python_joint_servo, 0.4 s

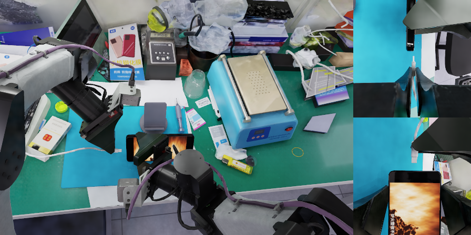R joints 37 78 8 48 -16 -72, 257 -18 72, 55 75 -36, 52 2 85, 78. L joints -16 118 85 -75 48 69, 267 47 79, -40 -66 -64, -85 -1 53, 5. Camera -5 3 725, 47 -16 -87, -7 -99 14
right.servo_j([0.650, 1.366, 0.147, 0.841, -0.271, -1.256])
right.gripper.move(0.078)
left.servo_j([-0.276, 2.054, 1.491, -1.312, 0.836, 1.207])
left.gripper.move(0.005)

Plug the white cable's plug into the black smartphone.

right.gripper.move(0.037)
left.servo_j([-0.276, 2.054, 1.466, -1.267, 0.842, 1.206])
left.gripper.move(0.000)
